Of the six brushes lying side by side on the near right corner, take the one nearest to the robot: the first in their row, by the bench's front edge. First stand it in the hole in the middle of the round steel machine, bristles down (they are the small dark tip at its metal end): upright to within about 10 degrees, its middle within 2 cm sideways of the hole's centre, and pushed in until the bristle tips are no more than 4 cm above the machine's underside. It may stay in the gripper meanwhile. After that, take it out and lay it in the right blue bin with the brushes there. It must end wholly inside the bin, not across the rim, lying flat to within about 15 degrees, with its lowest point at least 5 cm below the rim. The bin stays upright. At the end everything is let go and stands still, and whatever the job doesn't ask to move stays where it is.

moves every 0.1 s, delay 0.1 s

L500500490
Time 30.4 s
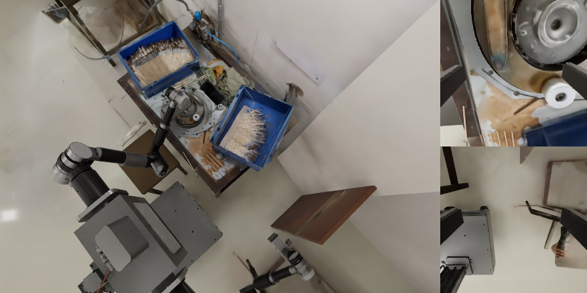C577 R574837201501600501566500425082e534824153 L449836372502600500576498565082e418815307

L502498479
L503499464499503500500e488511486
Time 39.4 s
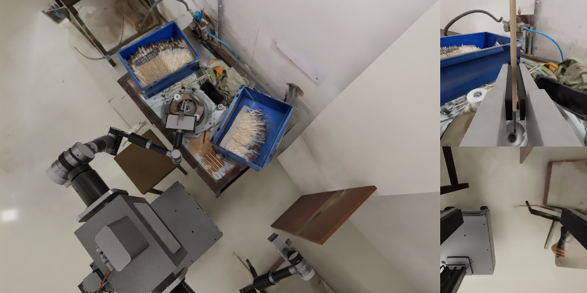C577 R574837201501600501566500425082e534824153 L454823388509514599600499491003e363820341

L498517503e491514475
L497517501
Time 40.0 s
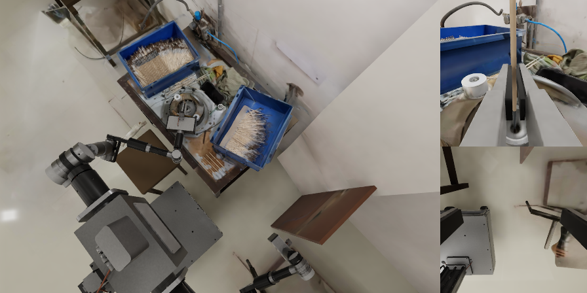C577 R574837201501600501566500425082e534824153 L453832389509514599600500491003e360824333

L499513500
L500507500
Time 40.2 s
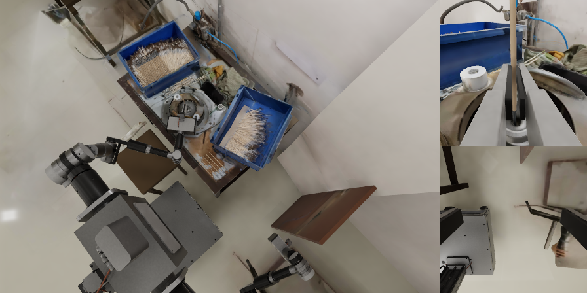C577 R574837201501600501566500425082e534824153 L453835389509514599600500491003e359825331

Le500502495
Le500502495
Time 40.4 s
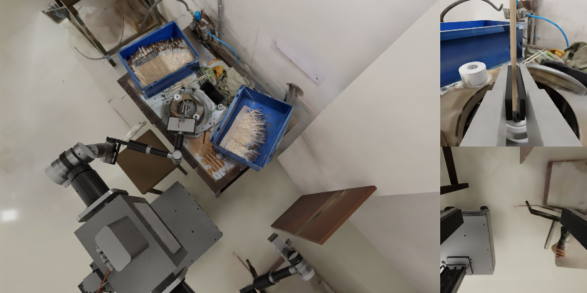C577 R574837201501600501566500425082e534824153 L453835389509514599600500491003e359825330

hold
hold
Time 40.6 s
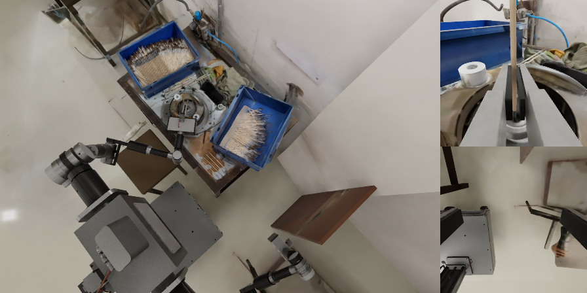C577 R574837201501600501566500425082e534824153 L453836389509514599600500491003e359826330

hold
L500493500
L500487500
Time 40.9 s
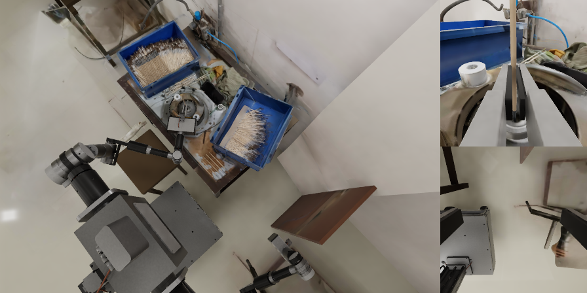C577 R574837201501600501566500425082e534824153 L453835389509514599600500491003e359826330

L500479500
L500473500
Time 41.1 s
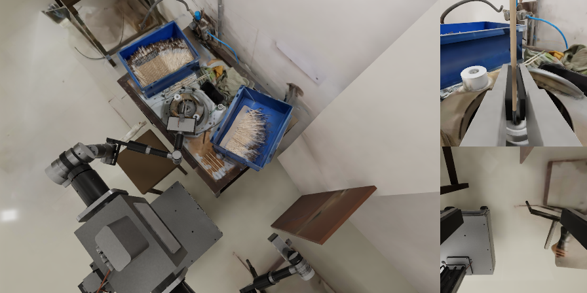C577 R574837201501600501566500425082e534824153 L453831388509514599600500491003e359825330

L500470500e504501497
L501470500e505502496
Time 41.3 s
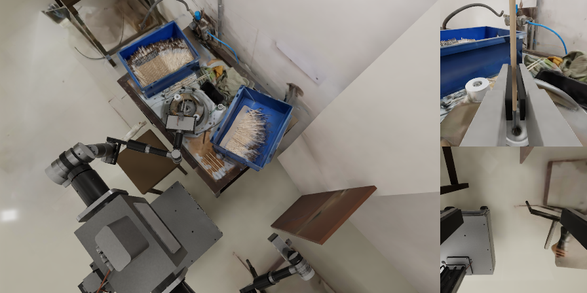C577 R574837201501600501566500425082e534824153 L453822389509514599600500491003e360825330

L503472498497499500500
L505473496495500500500
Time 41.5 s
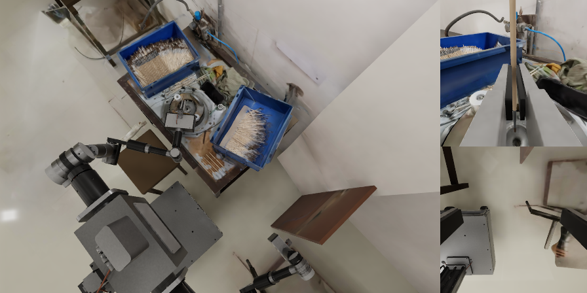C577 R574837201501600501566500425082e534824153 L453819388508516598600501491003e362826330

L509475492491500500500
L511479490487500501500
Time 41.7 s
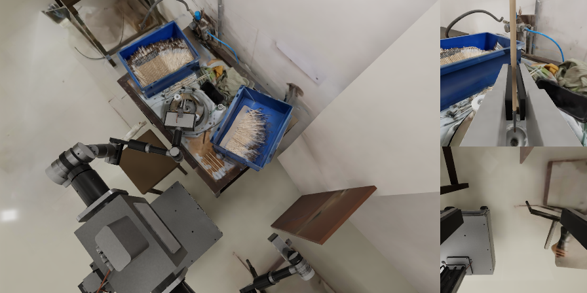C577 R574837201501600501566500425082e534824153 L455814387508522597600501492003e367826330

L516481488485500500500
L518483487485500500500
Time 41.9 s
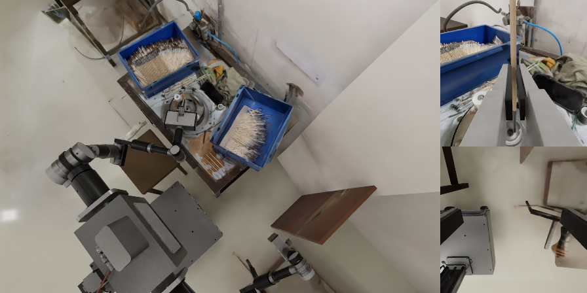C577 R574837201501600501566500425082e534824153 L458810384508533594600501492003e374826328

L522485484485500500500
L524487483485500500500
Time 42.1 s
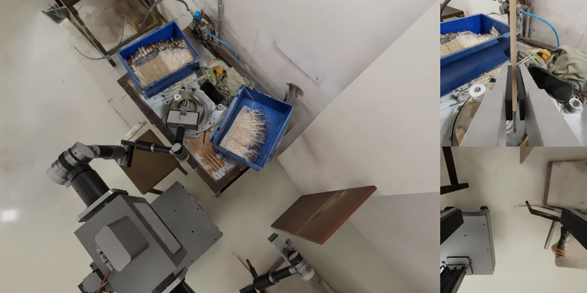C577 R574837201501600501566500425082e534824153 L462807381507543590600501492003e384825326

L527491481485500500500
L529493481485500500500
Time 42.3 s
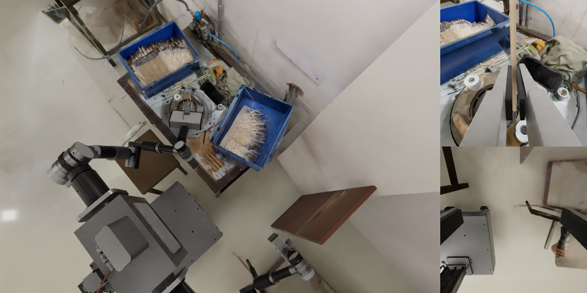C577 R574837201501600501566500425082e534824153 L468806376507556583600501492003e397822323

L531496480484500500500
L532498479484500501500
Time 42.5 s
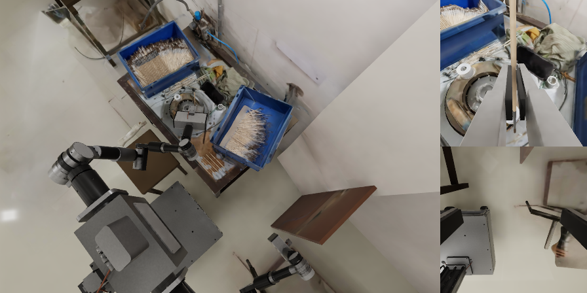C577 R574837201501600501566500425082e534824153 L473805373506563578600500492003e405820320

L534500478484500501500
L535502478485500501500
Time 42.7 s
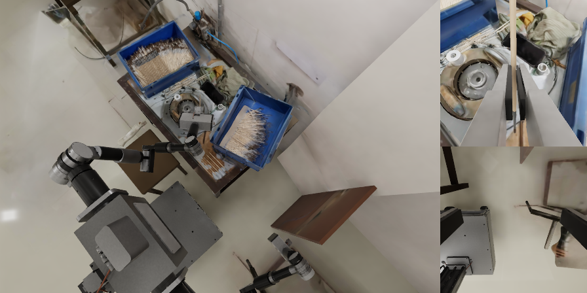C577 R574837201501600501566500425082e534824153 L480806368505572569600501492003e414816316

L536506478485497500500e536474497
L536508479484493500500e535471501
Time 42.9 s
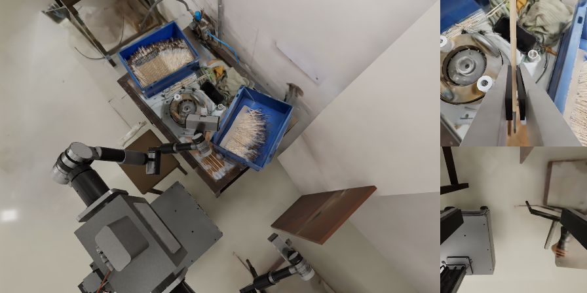C577 R574837201501600501566500425082e534824153 L488808363504580560600500493003e422811315

L536509481485488500500
L538511479485483499500
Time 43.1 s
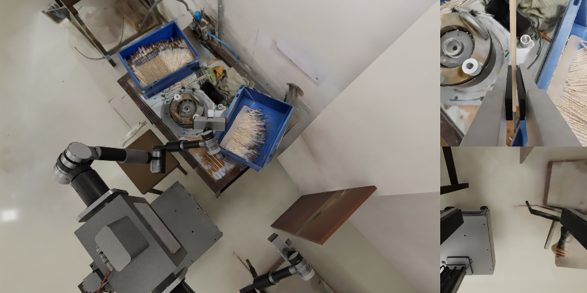C577 R574837201501600501566500425082e534824153 L497811358497587549600500506003e432803311

L537515479484480498500e535463491
L536516480484478497500e527462511
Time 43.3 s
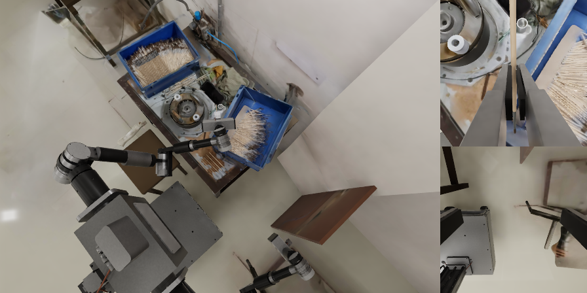C577 R574837201501600501566500425082e534824153 L505815353492593537598500522003e439795312

L534516484486477497500
L533518485487477496500
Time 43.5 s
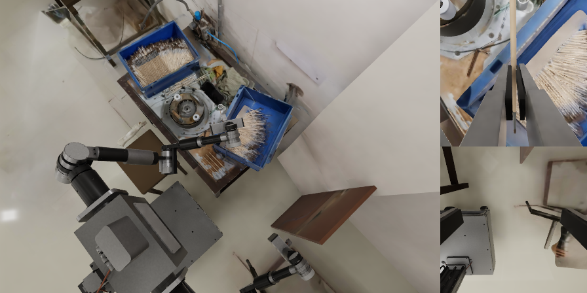C577 R574837201501600501566500425082e534824153 L510818351489595528594500535003e442790313

L532521485487478494500
L531522487487478493500
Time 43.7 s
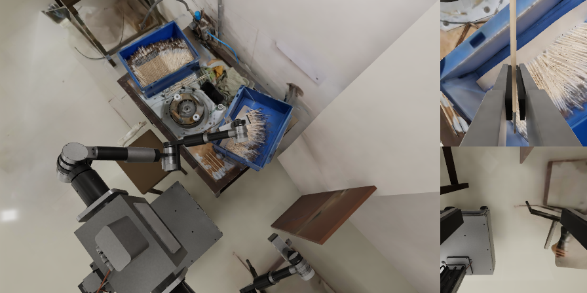C577 R574837201501600501566500425082e534824153 L517823347490598517587500550003e445784315

L529524488488477491500
L527525489489477490500
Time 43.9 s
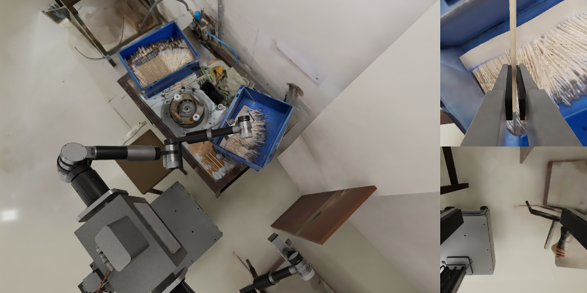C577 R574837201501600501566500425082e534824153 L524828345495600506576500564003e446781317

L524529490489478490500
L521531491490479490500e491511506
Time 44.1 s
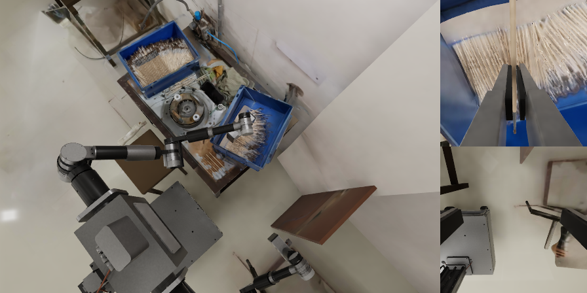C577 R574837201501600501566500425082e534824153 L530833343503600498564499576003e446782317

L517533493493484493500e490513508
L512535497497489495500
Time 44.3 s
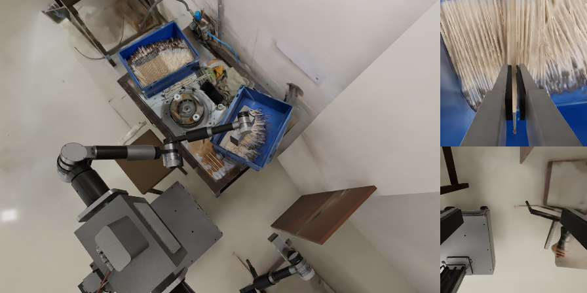C577 R574837201501600501566500425082e534824153 L534840340510599493554501584003e444784318

L508529497499494497500
L503527497
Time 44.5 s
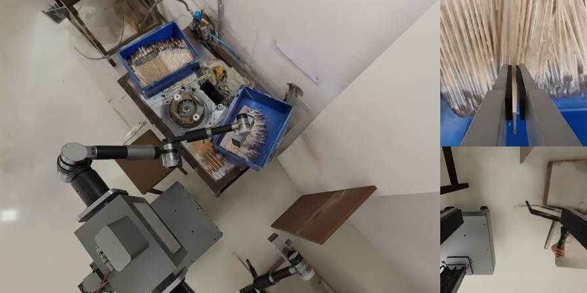C577 R574837201501600501566500425082e534824153 L536847340513599492550500587003e443786318

L502517499e496499514
L500510499e495498518
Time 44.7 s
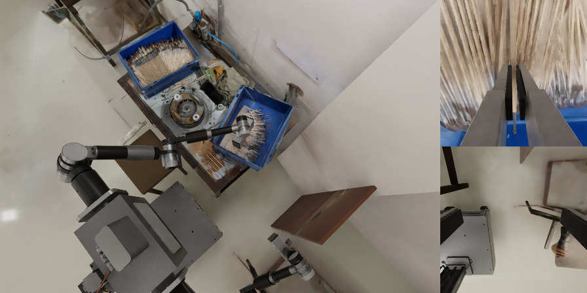C577 R574837201501600501566500425082e534824153 L537851338513599491550501587003e442787319

L498505504
L499501502
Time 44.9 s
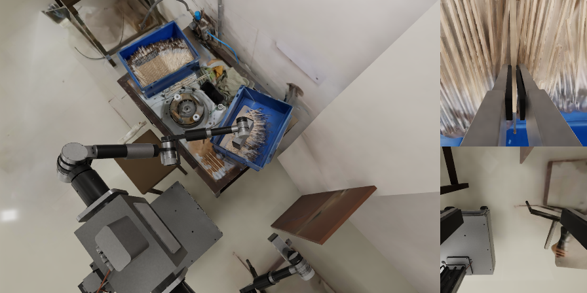C577 R574837201501600501566500425082e534824153 L536852339512599492550500587003e441787322

hold
hold
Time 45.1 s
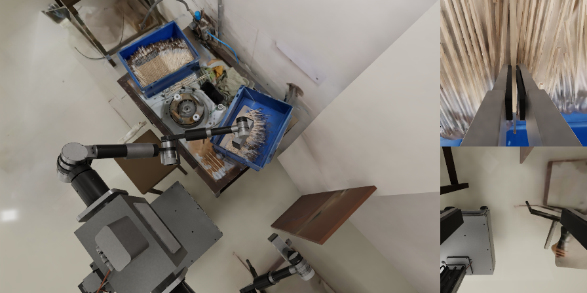C577 R574837201501600501566500425082e534824153 L536852339512599492550500587003e441787322

L501500500500500500514
L501500500500500500512
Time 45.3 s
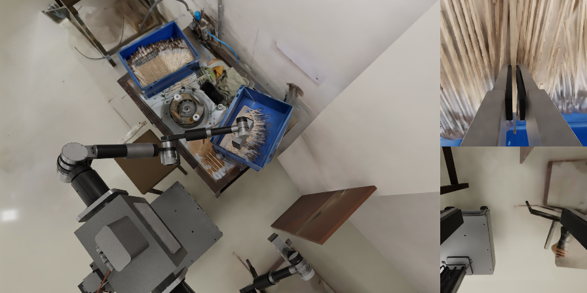C577 R574837201501600501566500425082e534824153 L536852339512599493550500587012e441786322

hold
hold
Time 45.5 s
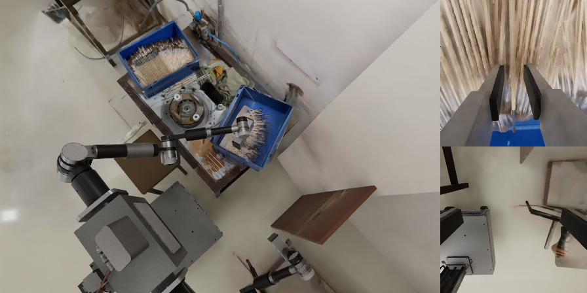C577 R574837201501600501566500425082e534824153 L536852339512599493550500587015e441786322

hold
hold
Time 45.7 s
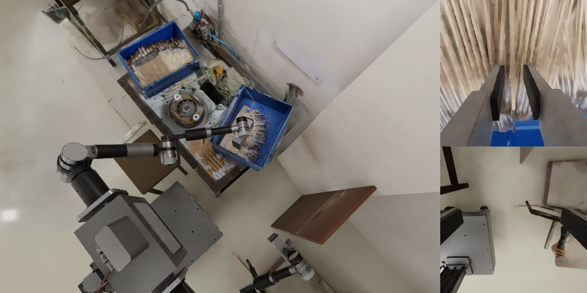C577 R574837201501600501566500425082e534824153 L536851339512599493550500587015e441786322

L499489500
L498478500
L495462502500500500526
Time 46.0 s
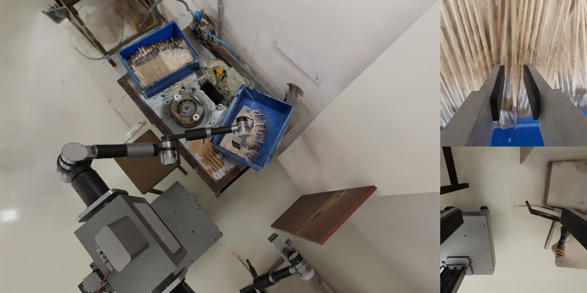C577 R574837201501600501566500425082e534824153 L535846339512599492550501587025e442786322

L490451503500500500526e496494517
L486450505500500499525e492497521
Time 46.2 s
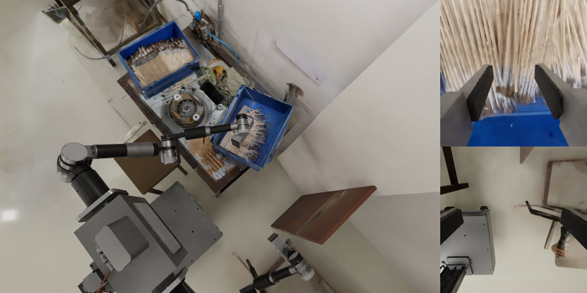C577 R574837201501600501566500425082e534824153 L534837339512599492550501587041e441785325

L480455509501500500519
L484467506500500499505
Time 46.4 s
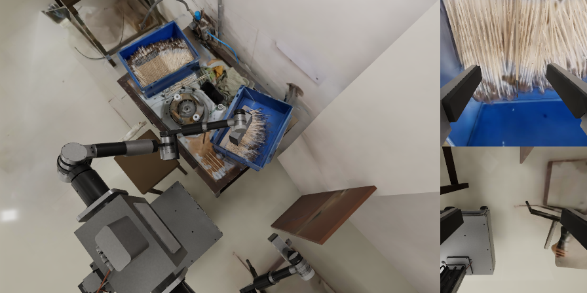C577 R574837201501600501566500425082e534824153 L529826341512599492550501587060e439784329

L488478504
L494490503
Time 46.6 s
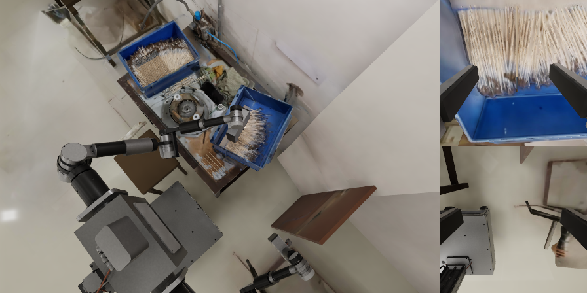C577 R574837201501600501566500425082e534824153 L527822342513599492550500586060e439785330

L499498501e498498506
Le499498505
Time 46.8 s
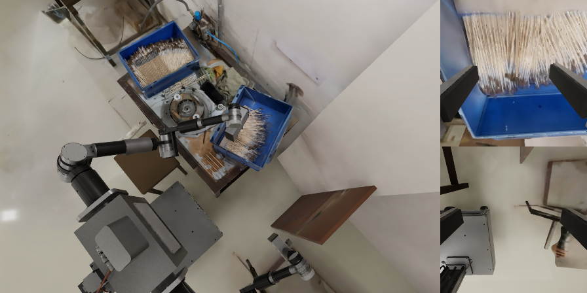C577 R574837201501600501566500425082e534824153 L527822342513599492550501587060e438785331

hold
hold
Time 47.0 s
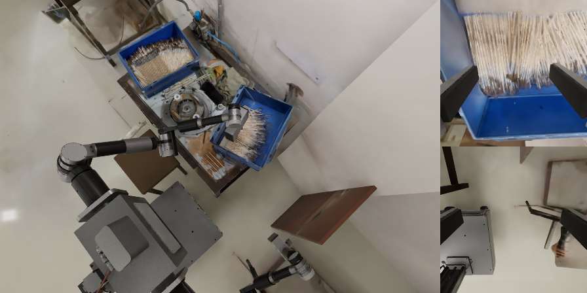C577 R574837201501600501566500425082e534824153 L526822342512599492550501587060e438785331

hold
hold
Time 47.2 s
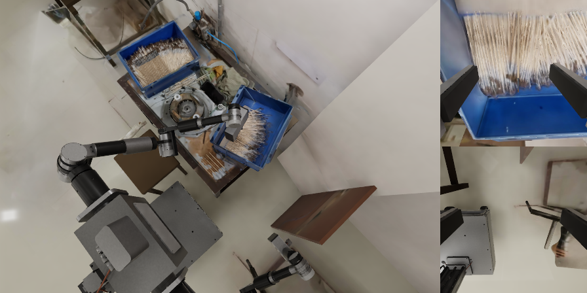C577 R574837201501600501566500425082e534824153 L526822342512599492550501587060e438785331

hold
hold
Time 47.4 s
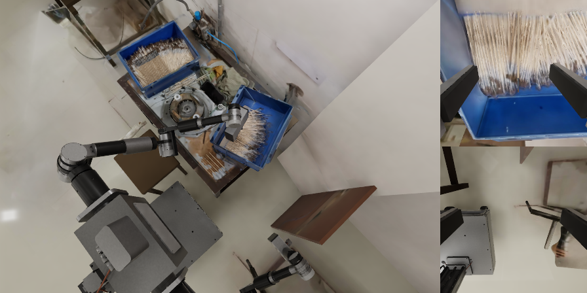C577 R574837201501600501566500425082e534824153 L526822342512599492550501587060e438785331

hold
hold
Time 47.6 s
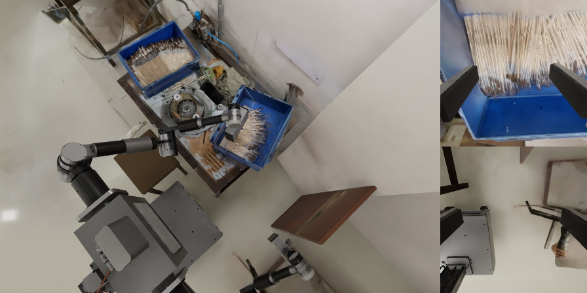C577 R574837201501600501566500425082e534824153 L526822342512599492550501587060e438785331

hold
hold
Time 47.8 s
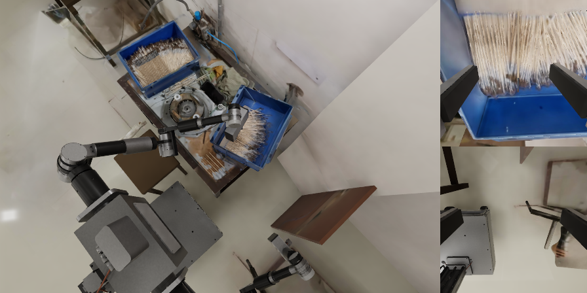C577 R574837201501600501566500425082e534824153 L526822342512599492550501587060e438785331

hold
hold
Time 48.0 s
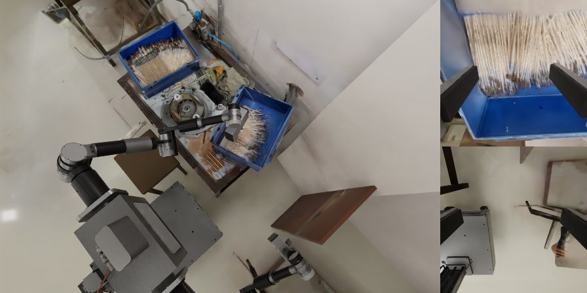C577 R574837201501600501566500425082e534824153 L526822342512599492550501587060e438785331

hold
hold
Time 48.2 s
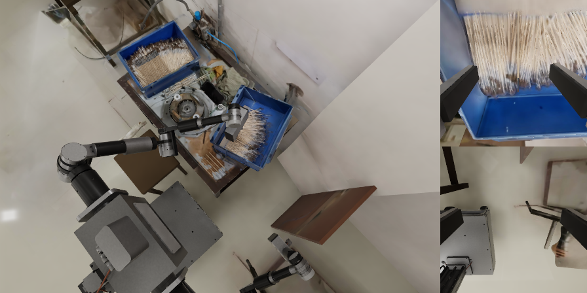C577 R574837201501600501566500425082e534824153 L526822342512599492550501587060e438785331

done
